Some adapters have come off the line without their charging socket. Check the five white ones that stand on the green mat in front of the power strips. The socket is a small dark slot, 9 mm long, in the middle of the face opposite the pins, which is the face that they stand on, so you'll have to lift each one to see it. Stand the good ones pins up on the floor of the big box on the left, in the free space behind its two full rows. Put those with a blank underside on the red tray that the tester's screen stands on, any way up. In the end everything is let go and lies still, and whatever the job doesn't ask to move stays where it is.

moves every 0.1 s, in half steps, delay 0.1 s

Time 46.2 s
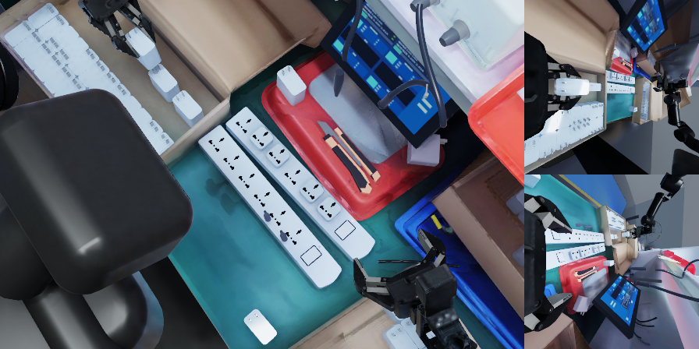C574 R548761299463538585592500540107e503722200 L448768386553562442426500433031e367693366

L484558531511506511490
L494562518506502505490
L500562510
L501560506
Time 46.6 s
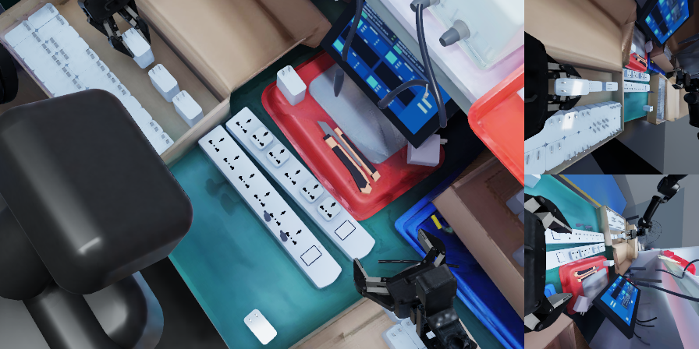C574 R548761299463538585592500540107e503722200 L443781391547569445424500435031e373698367

L504550508
L505536506
L505526506
L505512504500500500514
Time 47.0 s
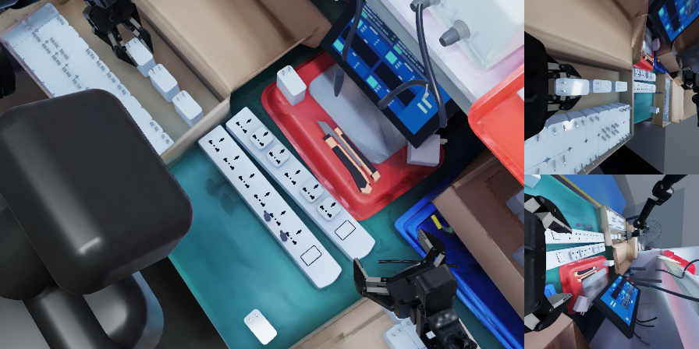C574 R548761299463538585592500540107e503722200 L443790392547568445424500435031e381706366

L503504502500500500512
L502500501500500500509
hold
hold
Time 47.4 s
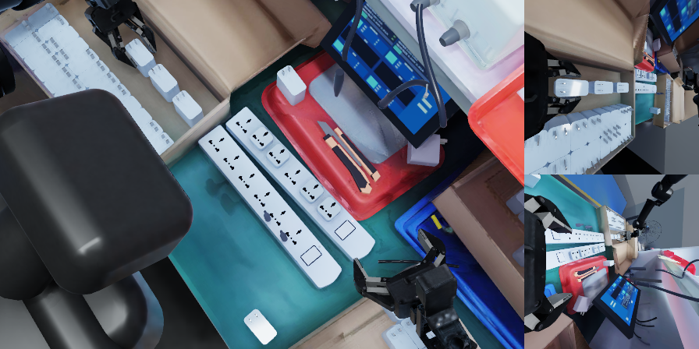C574 R548761299463538585592500540107e503722200 L444791392548568445424500435041e382706366

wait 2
L501470498
L501438498
L502424491
L506426479
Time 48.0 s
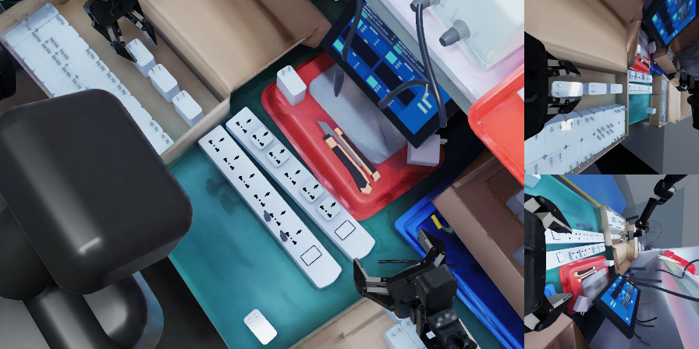C574 R548761299463538585592500540107e503722200 L445783392548568445425500434041e377702367

L509436472e454454498
L511444473e464464495
L506470482
L501490496
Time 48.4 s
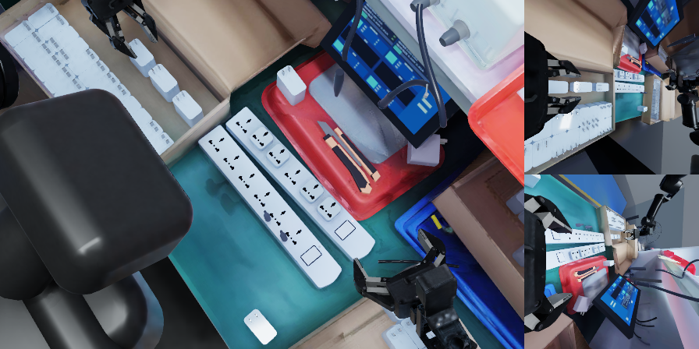C574 R548761299463538585592500540107e503722200 L448771387548568444424500435041e368693367

hold
hold
hold
L509500479
L517500458
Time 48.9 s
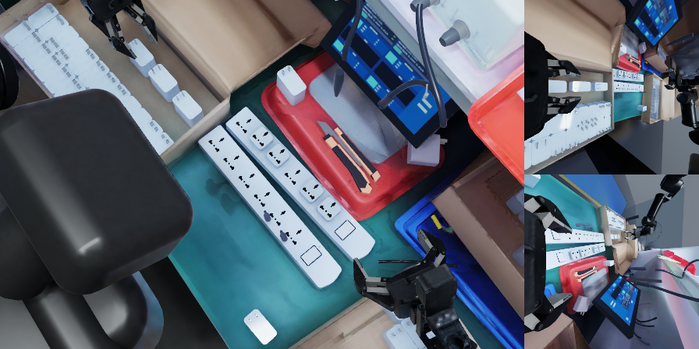C574 R548761299463538585592500540107e503722200 L448770387547568444424500435041e368692367

L521500440500504500500
L524502435
L525502434498504499506
L524502433498504499506
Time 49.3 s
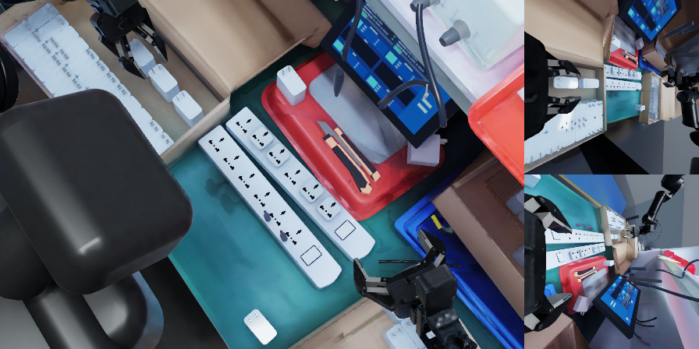C574 R548761299463538585592500540107e503722200 L453770375547569444424500436042e365691365

L524502433499502502506
L525500431
L525500431498504499500e496518482
L525502431e499522479
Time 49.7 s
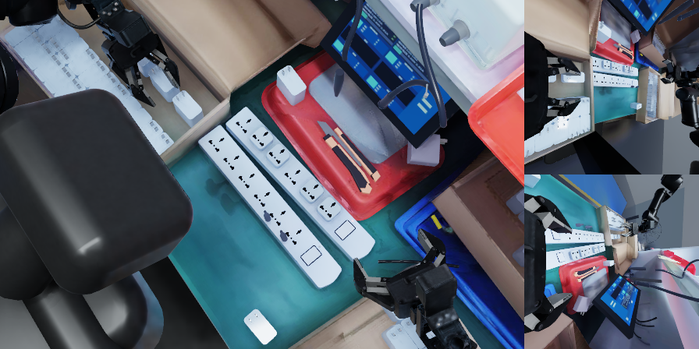C574 R548761299463538585592500540107e503722200 L458771363546569444423500437048e364692363

L528500433
L530498435498504499500
L528498433498504499505
L530498435498502499505
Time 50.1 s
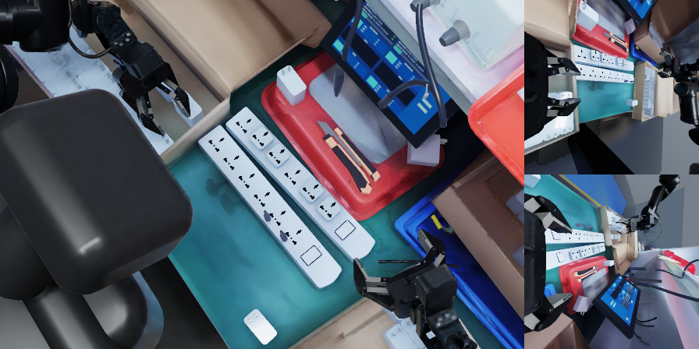C574 R548761299463538585592500540107e503722200 L463771349545568443422499438048e364696360

L528498433500502500505
L531498433501504498500
L531498433
L531498433
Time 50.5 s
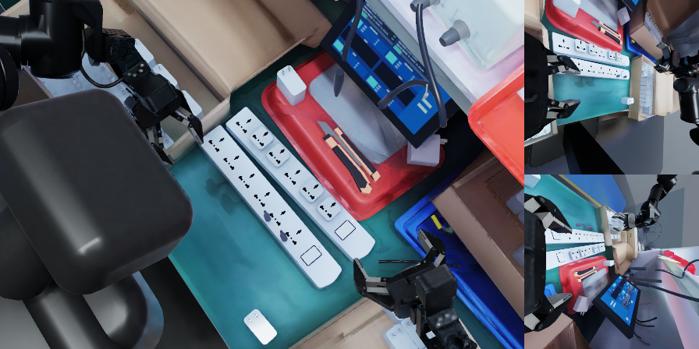C574 R548761299463538585592500540107e503722200 L469772337544569442421500439053e366700357

L531498433498504499505
L531496433
L530498435498502499505e519538472
L529498432e522538469
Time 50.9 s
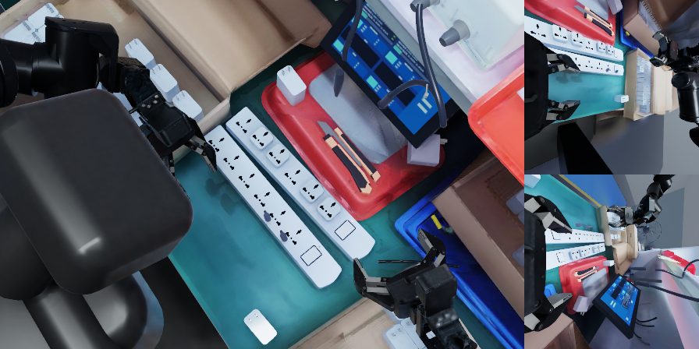C574 R548761299463538585592500540107e503722200 L474772324543569442420500440057e369706354

L529496432497504498500
L531496433
L530498435
L529496432498504499500
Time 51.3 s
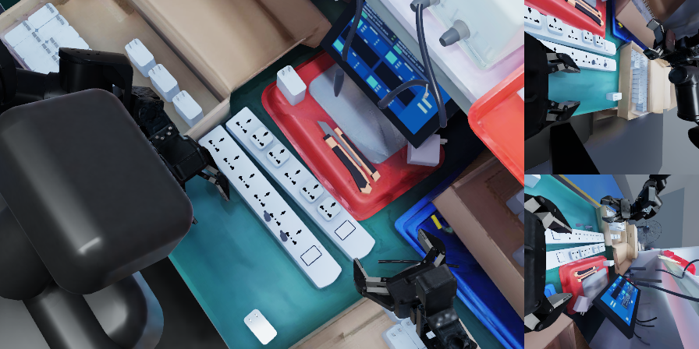C574 R548761299463538585592500540107e503722200 L480772311543569441419500441059e374713348

L531496433
L531496433
L529498432
L529498432498504499500
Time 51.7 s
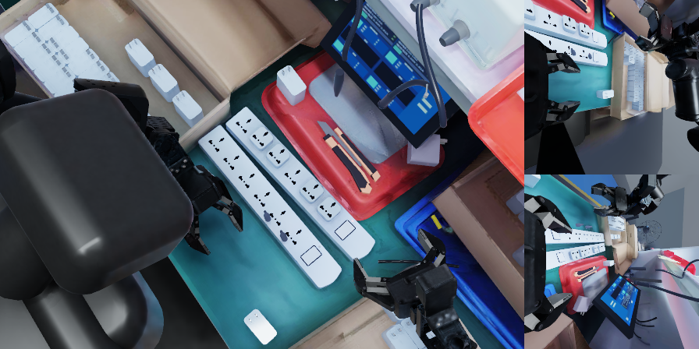C574 R548761299463538585592500540107e503722200 L485772298542568440418500442059e380719343

L528502433
L530504435
L528510433500504500500
L527514435
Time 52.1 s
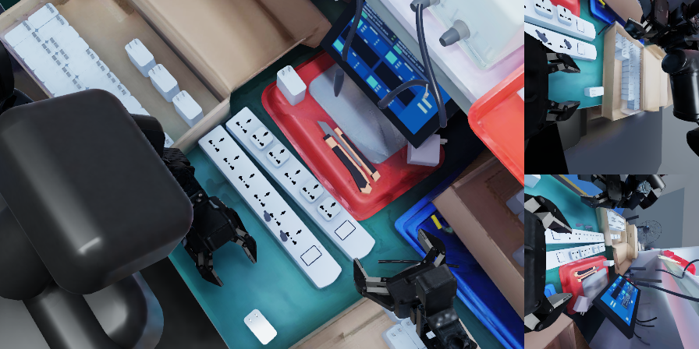C574 R548761299463538585592500540107e503722200 L491773285541568439417500444059e387725336

L525518444e532518462
L521518453
L515516461498502499500
L510508477
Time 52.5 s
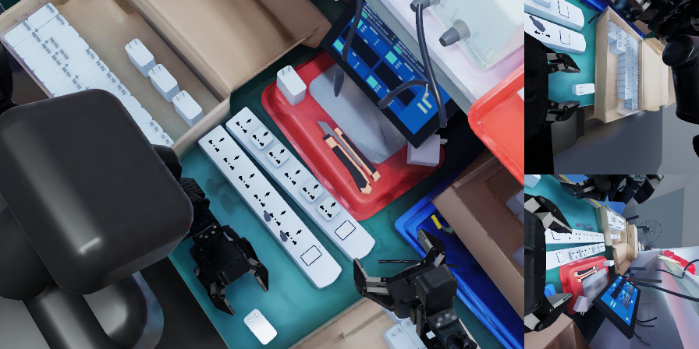C574 R548761299463538585592500540107e503722200 L495777275540568439417499445059e393728330

L508508483
L511510483
L509510482
L508508486500502500500
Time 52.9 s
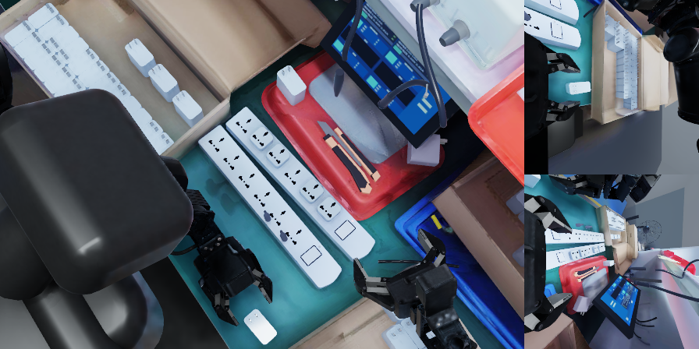C574 R548761299463538585592500540107e503722200 L497779271540568438417499445059e395729327

L507504488
L506504489
L506504489e513502510
L506506489e516502512
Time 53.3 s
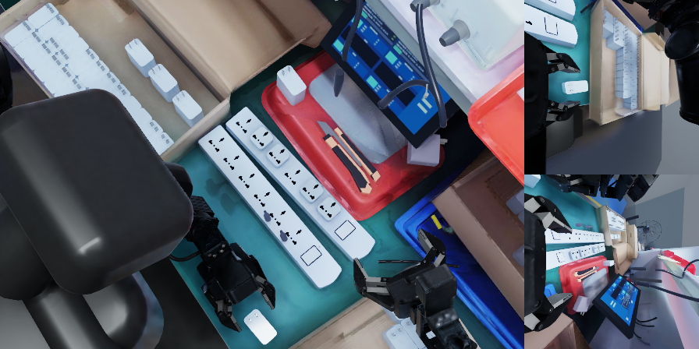C574 R548761299463538585592500540107e503722200 L498780269540568438416499445059e397729326

L506506492
L501504496
hold
hold
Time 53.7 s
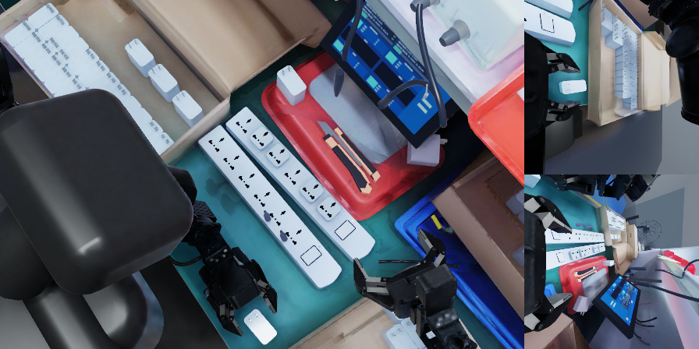C574 R548761299463538585592500540107e503722200 L498781267540568438416499446059e399730327

hold
L505524494
L509546489
L507556488
L510554487
L507542490
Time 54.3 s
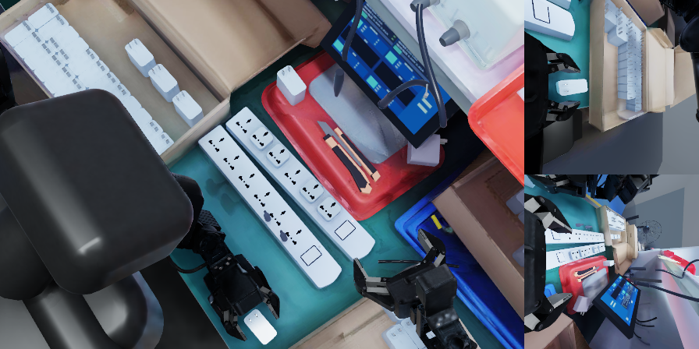C574 R548761299463538585592500540107e503722200 L500788266540568438416500446059e400730326

L506532492e521502509
L504516495500502500460e516502512
L502506501503504500460
L500500500501502498471
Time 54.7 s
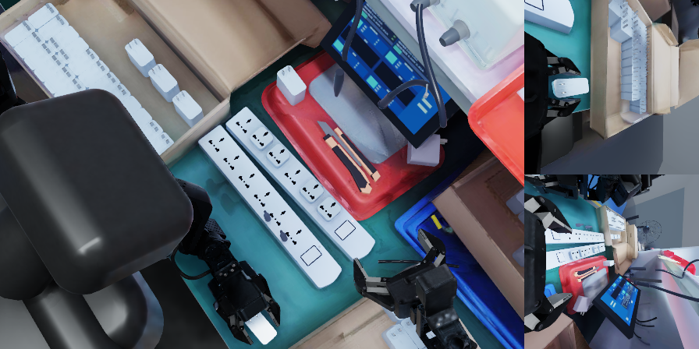C574 R548761299463538585592500540107e503722200 L501795264539568438416499446040e404731327

L499502502500500500489
L499502502500500500489
L499502502500500500489
L499464502
L500428500
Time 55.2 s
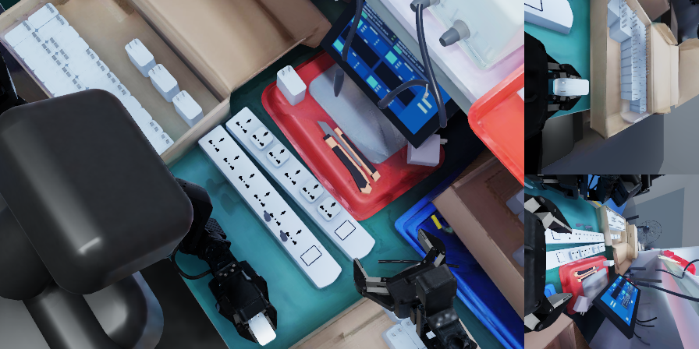C574 R548761299463538585592500540107e503722200 L501794264539568438416500446031e403731327

L505400504488496486490
L505396514478492473490
L500424536479490474490
L502440544483492479490
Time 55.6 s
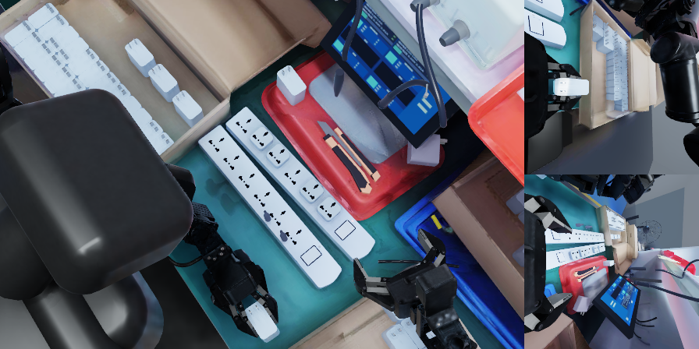C574 R548761299463538585592500540107e503722200 L502776266548557434418504443031e396729330

L504452551483494482490
L506454555485492481490
L507460560486492482490
L503460558485492481490
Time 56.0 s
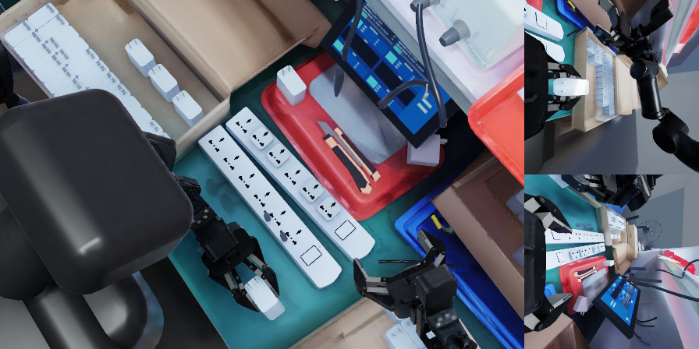C574 R548761299463538585592500540107e503722200 L502765276559541430421508439031e389726335

L507460560485492481490
L504464561485494483490
L505462562486494482490
L505464559485492481490
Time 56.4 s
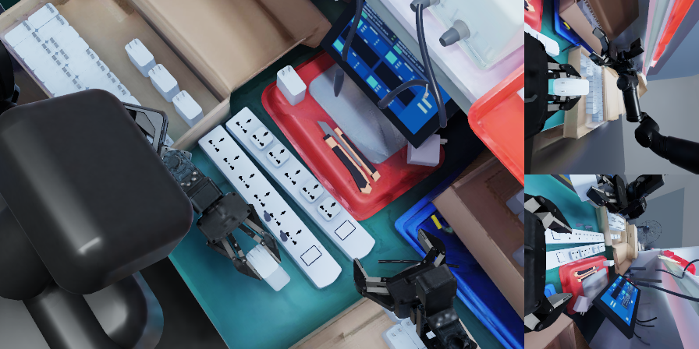C574 R548761299463538585592500540107e503722200 L504756287566523429425511434031e385723339

L503464558485492481490
L503464558486492482490
L505462559486494482490
L505460559483494482490
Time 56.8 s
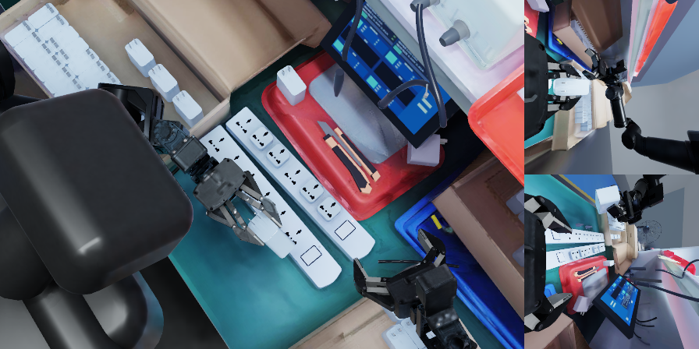C574 R548761299463538585592500540107e503722200 L504747299572505431431513429031e384722341

L507460560485492481490
L508458559485492481490
L506476535491496488490
L506494512
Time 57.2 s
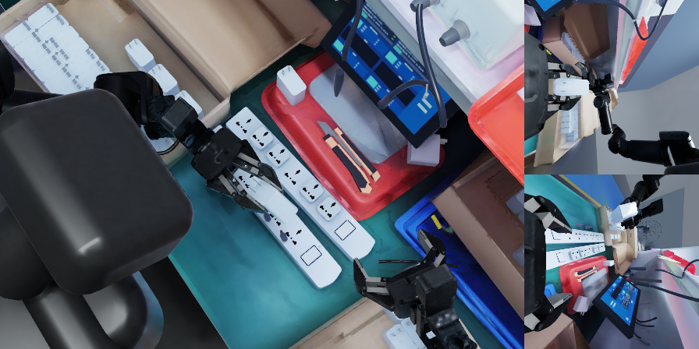C574 R548761299463538585592500540107e503722200 L505740310574488434435513425031e385722341

L502496501
L502496501
L500496500
L500496500
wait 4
L505514519500488510490
L509530537501476521490
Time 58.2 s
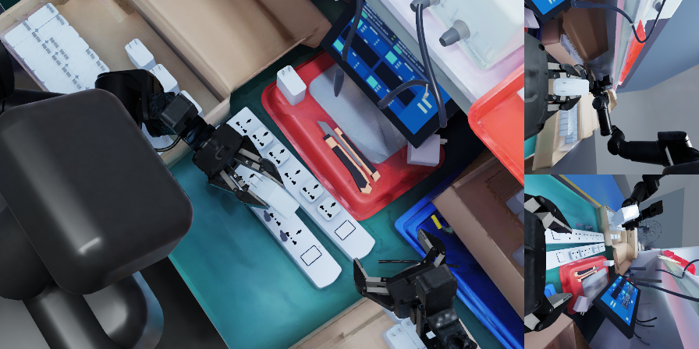C574 R548761299463538585592500540107e503722200 L506740311576488436437513423031e385722341

L504540544502472527490
L502540544501474526490
L503542545499472527490
L505542546499472527490
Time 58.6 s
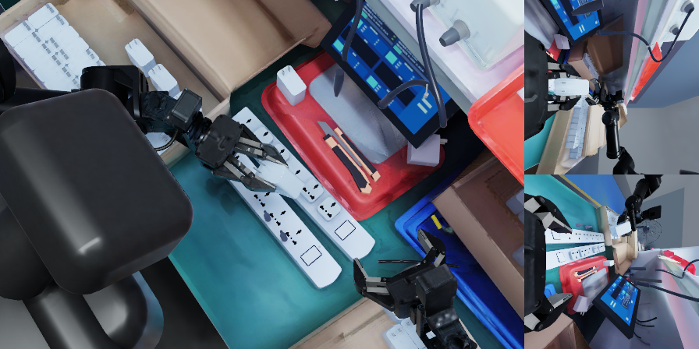C574 R548761299463538585592500540107e503722200 L508747321588503452452504412031e379720341

L503538545501472526490
L505538546502472527490
L505538546501472526490
L506536545501472526490
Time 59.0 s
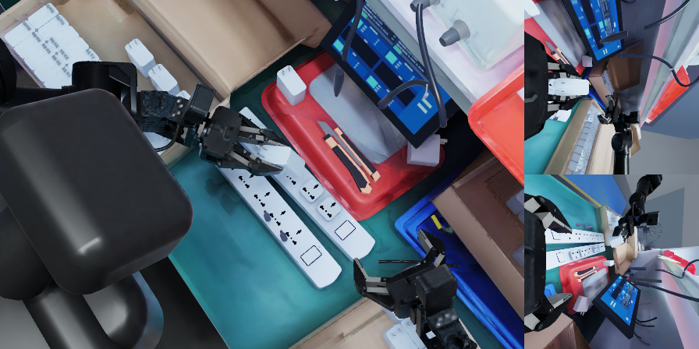C574 R548761299463538585592500540107e503722200 L510756331593522472472497404031e377719339

L506538545501472526490
L506536545501472526490
L510536546501472526490e523520473
L515532547500472523490e533524470
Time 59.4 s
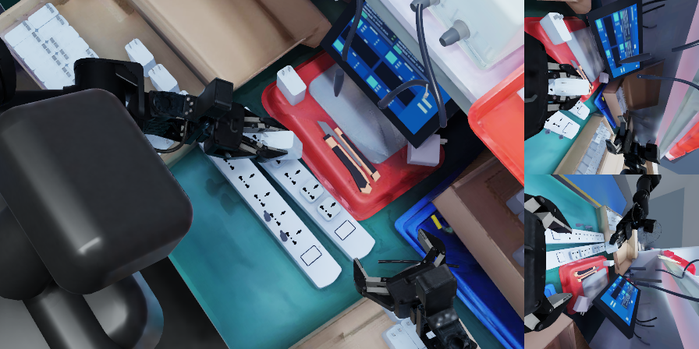C574 R548761299463538585592500540107e503722200 L510764339592538489491494401031e377720336

L519532547500470523490
L520534546501470526490
L532528540502472524490
L539528538502472524490
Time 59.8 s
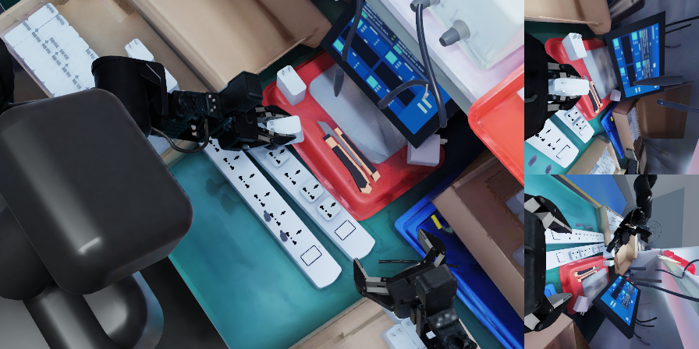C574 R548761299463538585592500540107e503722200 L513773350581557511516496401031e388726330

L544530531500476520490
L548532526499480517490
L537538521500490510490e555506520
L530540513e528500536
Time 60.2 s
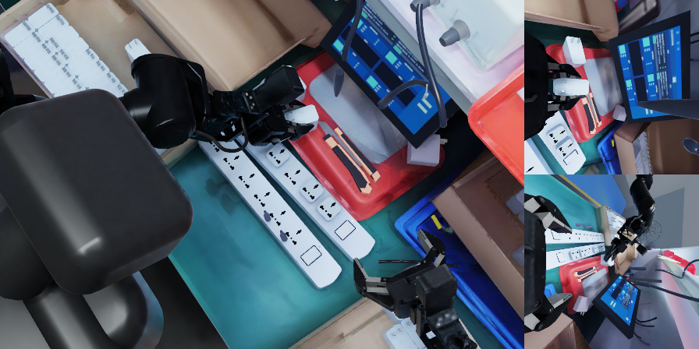C574 R548761299463538585592500540107e503722200 L520779357570568523532499405031e403731327

L512538514
L506530505
L503516500502500501514
L500508500502500501512e499498512
